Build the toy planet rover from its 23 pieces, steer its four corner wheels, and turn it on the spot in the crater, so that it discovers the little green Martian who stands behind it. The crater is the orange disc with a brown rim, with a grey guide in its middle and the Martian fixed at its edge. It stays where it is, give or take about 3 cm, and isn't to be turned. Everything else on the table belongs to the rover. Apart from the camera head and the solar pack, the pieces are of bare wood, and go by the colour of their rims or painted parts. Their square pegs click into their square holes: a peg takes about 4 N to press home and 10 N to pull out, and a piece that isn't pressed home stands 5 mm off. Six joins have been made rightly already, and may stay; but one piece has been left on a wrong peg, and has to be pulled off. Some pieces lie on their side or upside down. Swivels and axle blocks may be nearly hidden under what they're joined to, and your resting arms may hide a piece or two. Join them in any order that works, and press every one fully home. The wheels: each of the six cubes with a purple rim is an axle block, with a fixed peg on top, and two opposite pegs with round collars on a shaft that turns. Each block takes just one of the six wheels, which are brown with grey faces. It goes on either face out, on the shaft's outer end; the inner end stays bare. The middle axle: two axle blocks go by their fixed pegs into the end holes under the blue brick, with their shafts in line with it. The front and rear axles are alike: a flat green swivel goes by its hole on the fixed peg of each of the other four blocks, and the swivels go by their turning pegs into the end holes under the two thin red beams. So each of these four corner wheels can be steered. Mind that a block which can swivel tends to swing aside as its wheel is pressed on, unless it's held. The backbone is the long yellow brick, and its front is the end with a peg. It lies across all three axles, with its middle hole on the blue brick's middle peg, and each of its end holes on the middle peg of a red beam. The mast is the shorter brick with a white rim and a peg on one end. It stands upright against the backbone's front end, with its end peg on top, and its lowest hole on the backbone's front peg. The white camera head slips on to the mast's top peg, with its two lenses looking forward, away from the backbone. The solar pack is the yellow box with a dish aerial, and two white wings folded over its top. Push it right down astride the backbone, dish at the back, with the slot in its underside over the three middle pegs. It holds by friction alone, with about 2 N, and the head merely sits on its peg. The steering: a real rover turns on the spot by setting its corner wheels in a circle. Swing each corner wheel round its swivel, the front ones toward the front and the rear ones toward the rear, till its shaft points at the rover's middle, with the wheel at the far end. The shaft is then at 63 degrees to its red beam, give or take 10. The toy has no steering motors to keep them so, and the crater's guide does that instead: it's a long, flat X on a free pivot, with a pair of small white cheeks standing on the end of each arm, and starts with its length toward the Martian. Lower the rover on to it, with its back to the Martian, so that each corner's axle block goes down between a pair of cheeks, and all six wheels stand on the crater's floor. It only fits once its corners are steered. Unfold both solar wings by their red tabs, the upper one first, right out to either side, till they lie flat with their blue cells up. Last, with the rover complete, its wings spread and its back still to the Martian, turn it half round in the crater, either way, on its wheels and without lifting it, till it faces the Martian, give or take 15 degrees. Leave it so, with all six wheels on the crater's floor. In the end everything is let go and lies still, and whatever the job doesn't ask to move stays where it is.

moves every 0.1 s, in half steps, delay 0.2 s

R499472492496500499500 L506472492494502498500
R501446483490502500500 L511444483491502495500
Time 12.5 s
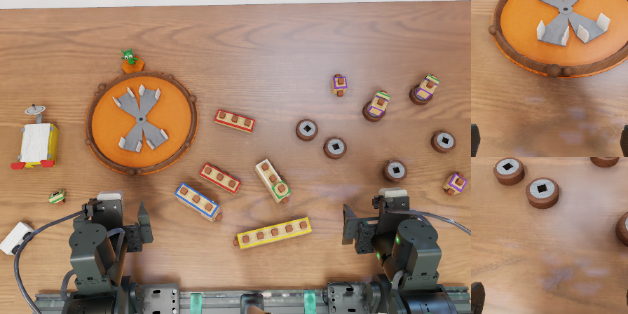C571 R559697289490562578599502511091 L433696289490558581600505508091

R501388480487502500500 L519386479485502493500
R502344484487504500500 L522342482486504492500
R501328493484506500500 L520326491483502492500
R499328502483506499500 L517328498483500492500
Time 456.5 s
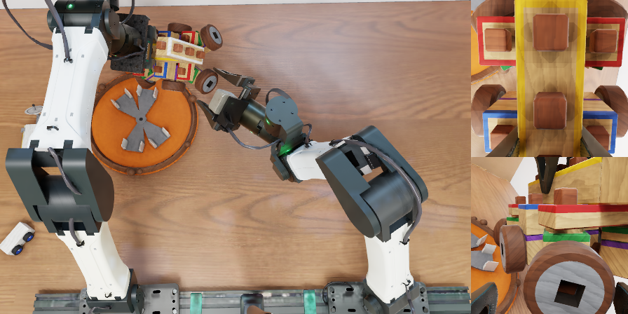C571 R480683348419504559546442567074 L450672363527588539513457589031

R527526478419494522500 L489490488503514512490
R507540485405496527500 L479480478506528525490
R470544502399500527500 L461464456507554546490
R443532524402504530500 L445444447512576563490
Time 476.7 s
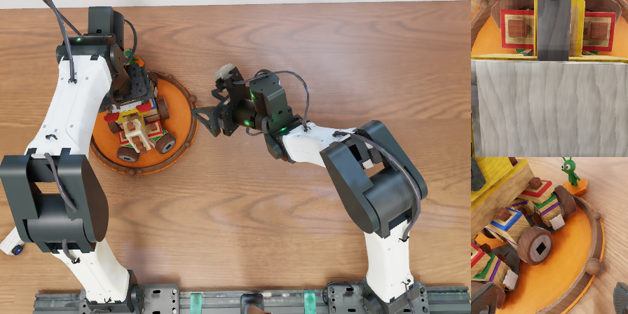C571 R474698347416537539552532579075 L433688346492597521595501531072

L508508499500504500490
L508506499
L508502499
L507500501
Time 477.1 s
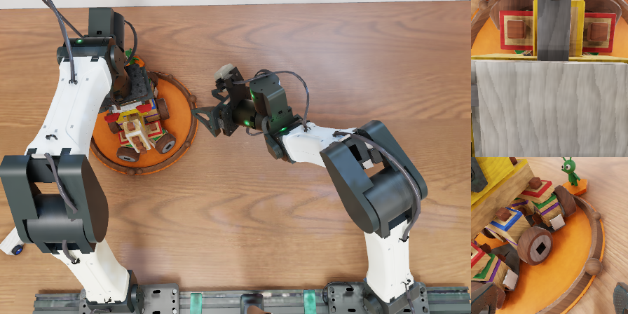C571 R474698347416537539552532579075 L433690346492597522595501531072

L506500502
L504500501
hold
hold
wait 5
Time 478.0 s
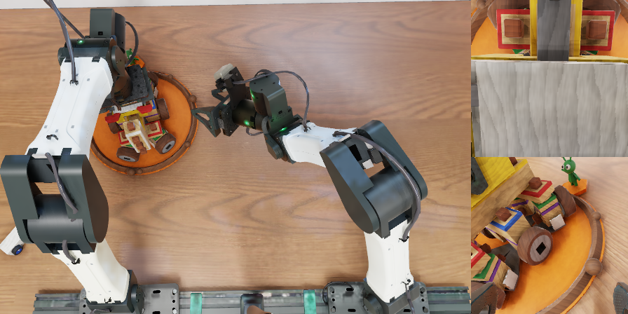C571 R474698347416537539552532579075 L433690346492597522595502530072

L502504501
L502508501
L503512500
L501514496
L500512497
L500508497
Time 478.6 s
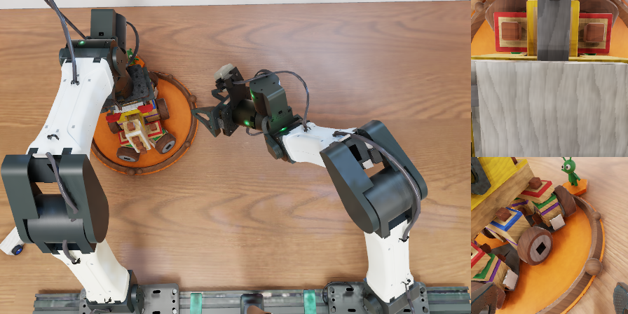C571 R474698347416537539552532579075 L433690346492597523595501530072

L498506499
L500506497
L500506497
L500504497
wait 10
L500500500
hold
L501502498
hold
L500504500
L500504500
L501504498
L500504500
hold
hold
hold
hold
hold
hold
L500502500
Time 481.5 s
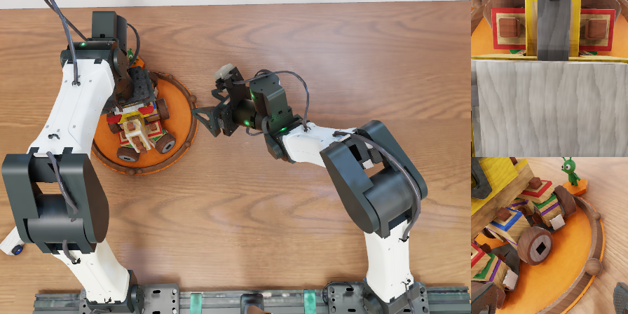C571 R474698347416537539552532579075 L433691346492597522595502530072

L500500500
hold
hold
L500502500
L500504500
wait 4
L502506501
L499510502
L500516500
L498520499
L499522494497500500490
L499524492494500501490
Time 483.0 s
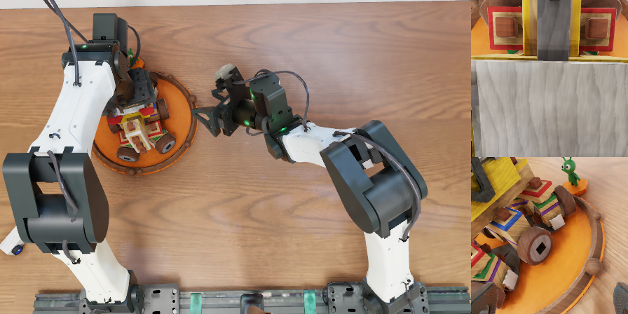C571 R474698347416537539552532579075 L433693346492597523595501530072

L499528489492500501490
L500530487490500500490
L500536484490500500490
L500540484487500500490
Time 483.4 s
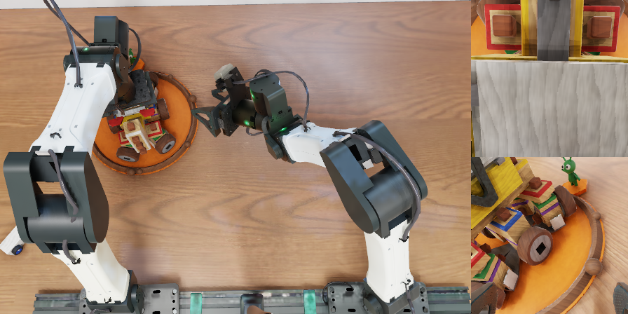C571 R474698347416537539552532579075 L433694346492597523595501530072

L500538484487500500490
L500536484489500501490
L500536484489500501490
L500536484487500500490
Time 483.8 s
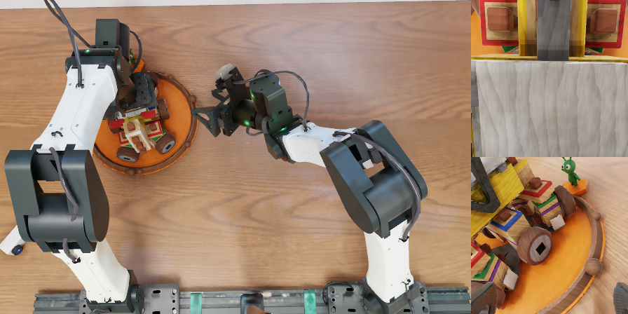C571 R474698347416537539552532579075 L434696346492597522595501530072

L500536484487500500490
L500536484489500501490
L500536484489500501490
L500536484487500500490
L498534486489500501490
L498534486489500501490
R495500471510502497500 L499526489492500501490
R492500443519506495500 L499518492494500501490
R500498390529514492500 L499510494497500500490
R508478361542520492500 L498502499500500500490
R518458371547528496500
R528458394545534498500
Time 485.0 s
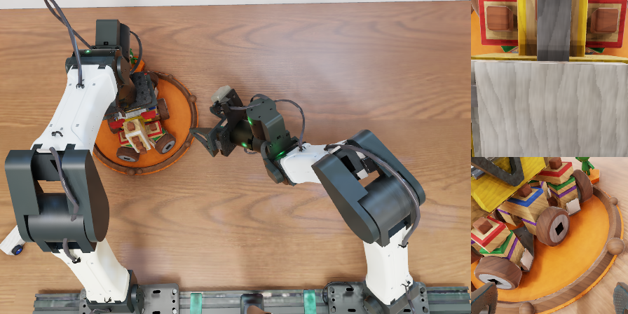C571 R473700330417533545553522582075 L434696346492597522595501530072

R493474448541540499494 L498502499500500500519
R452482487537544501494 L498502499500500500519
R410506508533546506492 L501486496500500500516
R386526512529548508495 L502468497
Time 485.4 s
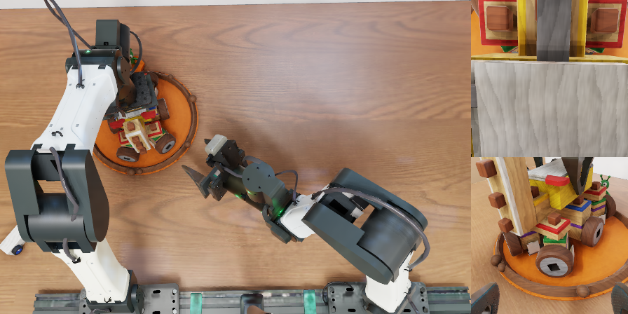C571 R467694315421518559561504579069 L434697345492597521595501530090

R405532504524544509500 L503440492
R434528496518540509500 L505412494
R476512504511532506500 L509378505510500503500
R501504511506524502500 L513356510511500506500
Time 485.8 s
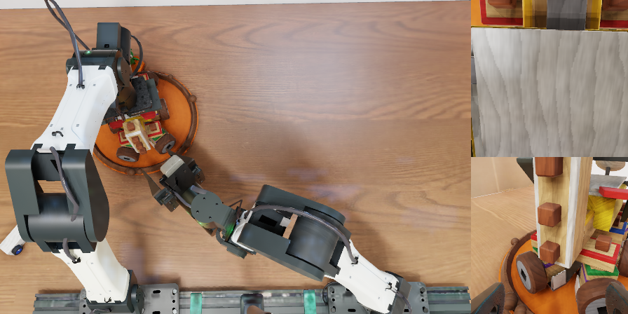C571 R447700312430504572572497570065 L434695341493599515595503530090

R512494514503516502500 L514340511510498513500
R507494511503510502500 L514338508508496522500
R505496507502508501500 L516374490504492537480
R503496505502506501500 L520418475498490547480
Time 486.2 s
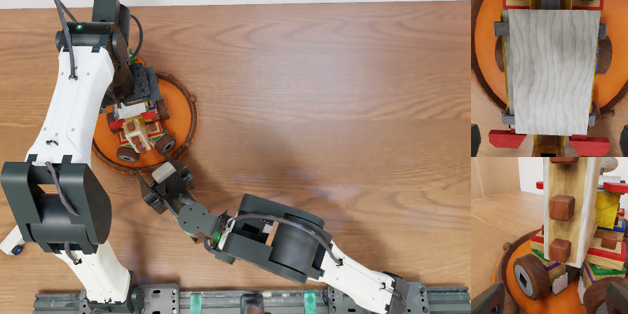C571 R446701313436503577577497564065 L437674339489599511595507529090

L520466455499488563471
L517486452507488575480
L510486442519492582472
L503470441533498584480
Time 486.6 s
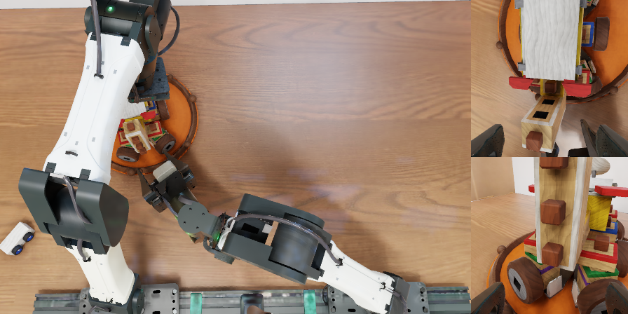C571 R447701314438502579579497562065 L446669332464593506591533527051

R497500498 L502462468542506579487
R497500498 L506464499544512573500
L511506537524516563500
L517548565505516555500
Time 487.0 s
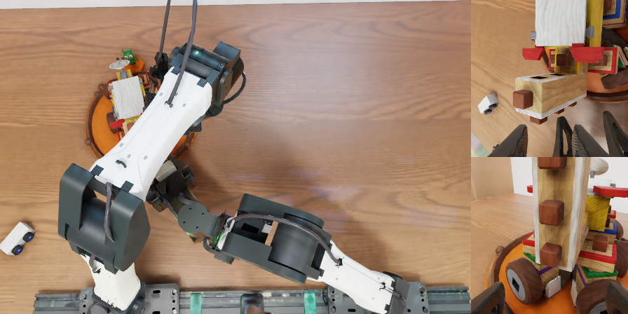C571 R447701314439502579579497561065 L451671323432572517573563525028

L515572565491514547500
L516562561491514534500
L514514547504510518500
L511484537511508509500
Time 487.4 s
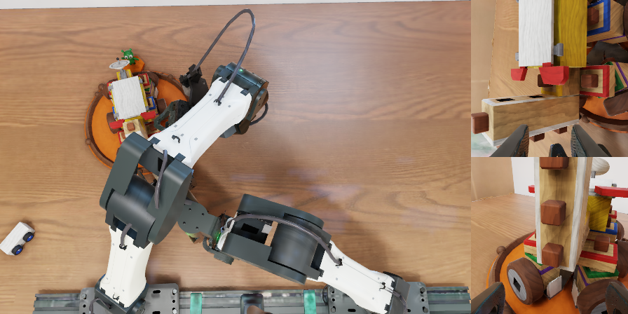C571 R447701314439502579579496561065 L453685329417554517556582514028

L507472526512506504500
L507474521510506503500
L506476518508506503500
L505476517508504503500
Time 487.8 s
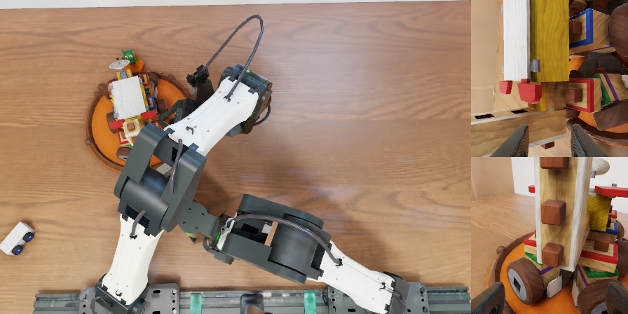C571 R447701314439502579579496561065 L454687332416551518554583514028

L504480514506504502500
L502488507
L500494503
hold
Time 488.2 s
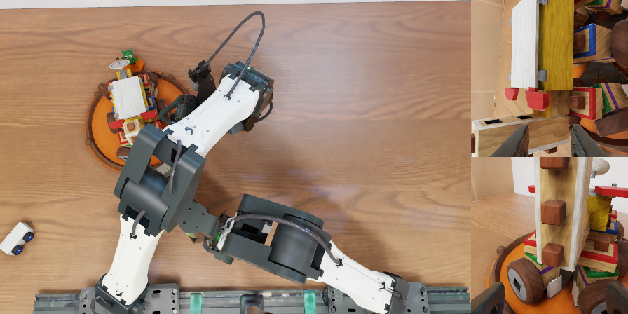C571 R447701314439502579579496561065 L455684334416550522554583516028

hold
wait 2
R494498508500508500500
R489496517500518500500
R487492526500530500500
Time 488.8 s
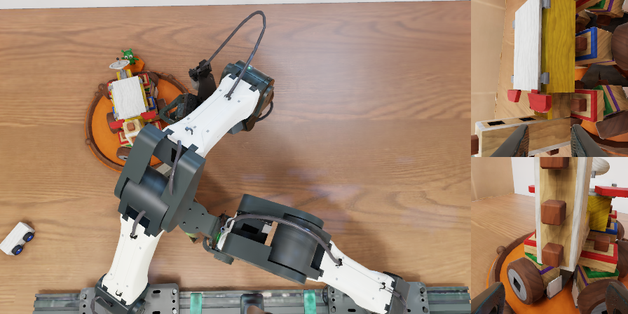C571 R446700314439501579579497561065 L455684334416550522553583516028

R491492534500538500500
R497492539500544500500
R501492541500546500500
R506494538500544500500
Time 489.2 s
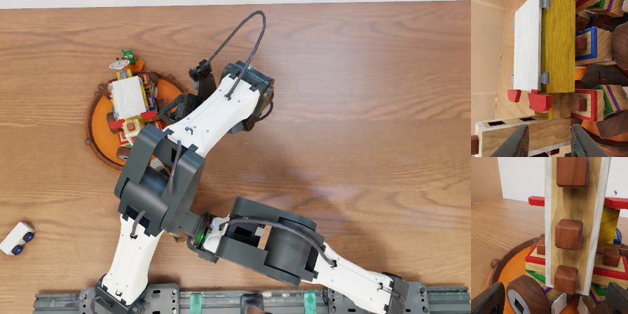C571 R441699318450500586586497550065 L455684334416550522553583516028

R507494533500542500500
R513500523498530499500
R516502512498520499500
R515504507498512499500
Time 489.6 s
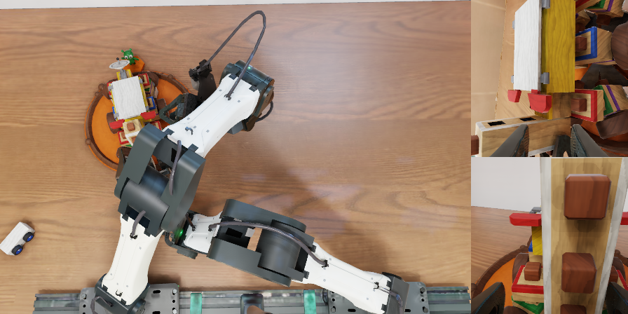C571 R439697322466499594594498534065 L455684334416550522553583516028

R511504506500508497500
R508506503498506496500
R506506502
R503504502
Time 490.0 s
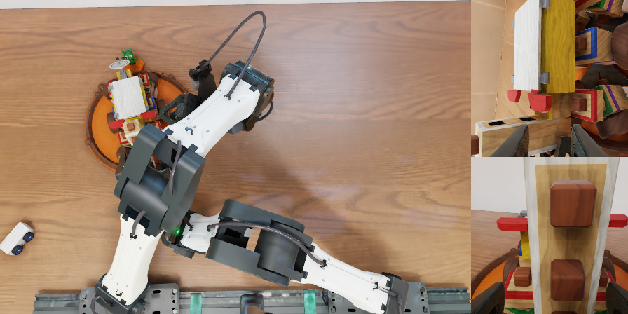C571 R440697323470500595595498530065 L455684334416550522553583516028

R502500501
hold
hold
hold
